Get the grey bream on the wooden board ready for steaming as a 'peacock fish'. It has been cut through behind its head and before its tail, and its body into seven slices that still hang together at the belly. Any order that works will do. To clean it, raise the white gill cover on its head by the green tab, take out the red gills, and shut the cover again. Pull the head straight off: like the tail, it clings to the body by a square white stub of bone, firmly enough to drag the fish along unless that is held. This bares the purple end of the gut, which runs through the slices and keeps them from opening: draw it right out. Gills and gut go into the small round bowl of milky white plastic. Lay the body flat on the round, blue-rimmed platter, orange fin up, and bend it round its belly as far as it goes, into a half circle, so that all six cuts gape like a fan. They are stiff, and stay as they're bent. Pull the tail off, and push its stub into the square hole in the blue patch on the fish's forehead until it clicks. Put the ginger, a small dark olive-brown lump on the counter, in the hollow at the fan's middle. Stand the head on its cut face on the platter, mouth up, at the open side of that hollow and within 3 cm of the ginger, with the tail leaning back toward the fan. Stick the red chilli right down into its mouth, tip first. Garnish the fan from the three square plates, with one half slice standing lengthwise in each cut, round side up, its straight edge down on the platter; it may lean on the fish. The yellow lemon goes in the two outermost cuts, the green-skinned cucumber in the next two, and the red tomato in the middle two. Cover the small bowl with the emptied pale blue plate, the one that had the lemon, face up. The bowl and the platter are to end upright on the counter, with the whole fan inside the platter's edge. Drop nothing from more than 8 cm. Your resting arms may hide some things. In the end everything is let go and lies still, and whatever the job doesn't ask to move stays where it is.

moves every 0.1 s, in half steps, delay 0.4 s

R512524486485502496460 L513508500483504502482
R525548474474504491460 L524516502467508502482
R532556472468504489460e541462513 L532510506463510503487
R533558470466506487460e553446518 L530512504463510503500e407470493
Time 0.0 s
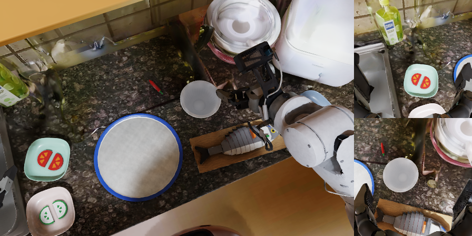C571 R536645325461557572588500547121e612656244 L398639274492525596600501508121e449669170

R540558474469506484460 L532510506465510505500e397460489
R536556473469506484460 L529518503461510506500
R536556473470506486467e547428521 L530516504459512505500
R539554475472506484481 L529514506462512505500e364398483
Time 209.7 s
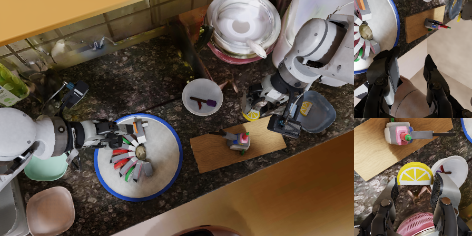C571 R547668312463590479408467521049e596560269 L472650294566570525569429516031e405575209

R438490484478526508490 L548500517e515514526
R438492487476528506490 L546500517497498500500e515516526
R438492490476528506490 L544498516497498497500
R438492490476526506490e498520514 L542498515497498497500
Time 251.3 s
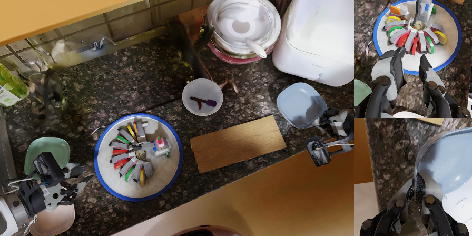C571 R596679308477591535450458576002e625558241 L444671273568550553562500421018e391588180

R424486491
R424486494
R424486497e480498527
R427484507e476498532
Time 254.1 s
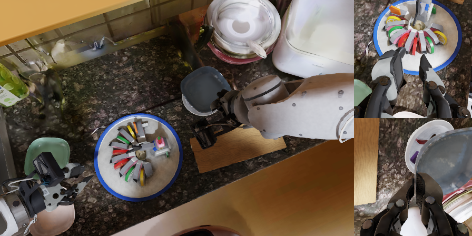C571 R528672317477591535450458575002e595560269 L444671273568550553562500421018e391588180

hold
hold
R502514504
R506528505498500499498
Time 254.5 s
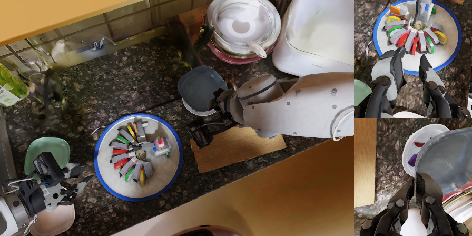C571 R526672318477591535450458575002e593561270 L444671273568550553562500421018e391588180

R507532504
R506528502497500497498
R503524503
R503520503497500497498
R502512501
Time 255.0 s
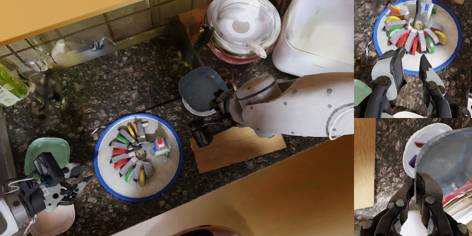C571 R527675319477591535449458576002e592562271 L444671273568550553562500421018e391588180

R500510500
R500512497
R501512498
R500512500
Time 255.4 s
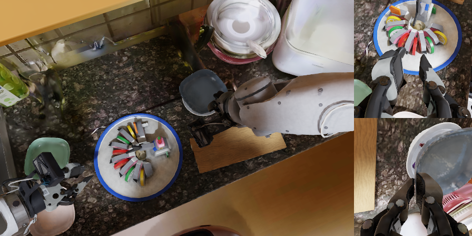C571 R528679319478592533449460576002e591565273 L444671273568550553562500421018e391588180

R500512500
R498510499
R498506499e507508504
Re509506502
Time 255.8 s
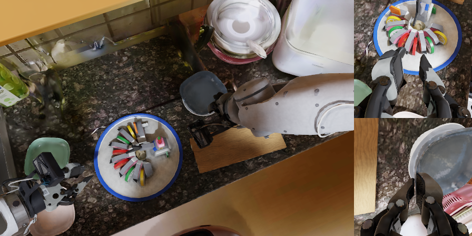C571 R528682319479592533449461577002e590566274 L444671273568550553562500421018e391588180

hold
hold
hold
R500498500500500500518
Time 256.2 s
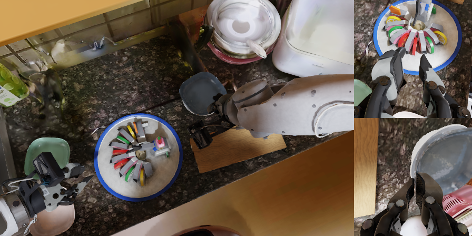C571 R528683319479592533449461576002e590567275 L444671273568550553562500421018e391588180

R500498500500500500518
R503490497500500500515
R505482494
R509462486
R514448480
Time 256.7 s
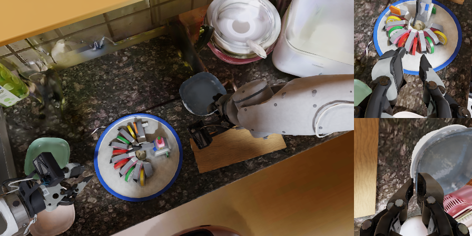C571 R528683319479592533449461577005e590568275 L444671273568550553562500421018e391588180

R514432477
R515426476
R514426477e554476457
R515428479e554482457
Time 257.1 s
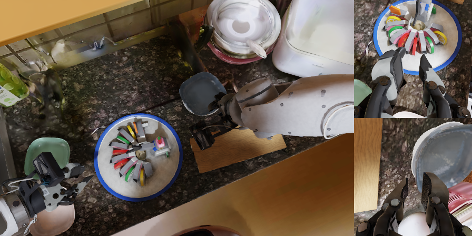C571 R529679317479592533449461577019e593565272 L444671273568550553562500421018e391588180

R504456485
R499482494
R500498497
hold
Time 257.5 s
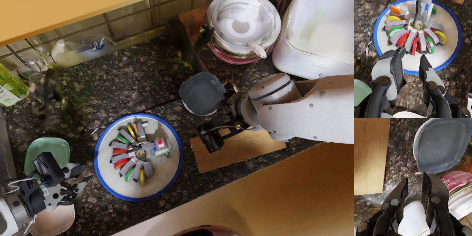C571 R532667313480592533448462577019e600559266 L444671273568550553562500421018e391588180

hold
hold
hold
hold
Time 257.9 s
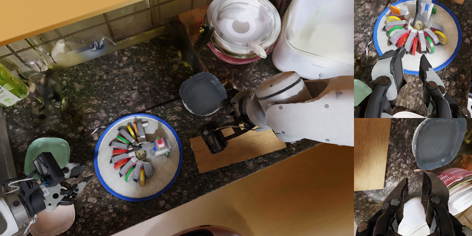C571 R533662312479592533449461576019e604558263 L444671273568550553562500421018e391588180

hold
hold
hold
hold
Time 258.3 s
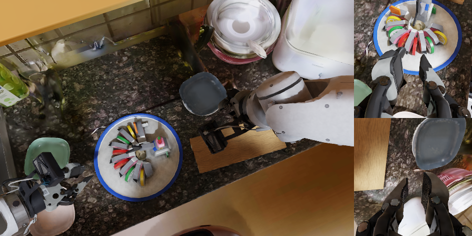C571 R533661312479592533449461576019e604558262 L444671273568550553562500421018e391588180

hold
hold
hold
hold
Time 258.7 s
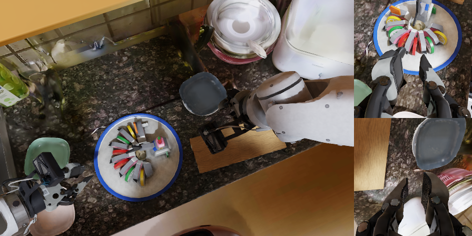C571 R533661312479592533449461576019e604558262 L444671273568550553562500421018e391588180

done
